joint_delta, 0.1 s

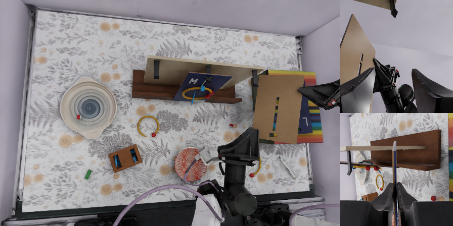R joints -16 103 89 -30 -48 29, 456 -292 237, 67 58 -46, -3 -60 -80, 4. L joints -67 122 62 73 -63 -98, 324 -114 217, 99 -6 12, -9 36 93, 45. Camera 315 218 702, 12 -19 -97, -1 -98 19

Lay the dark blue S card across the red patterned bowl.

R466424395727406695496 L500500500500500500501
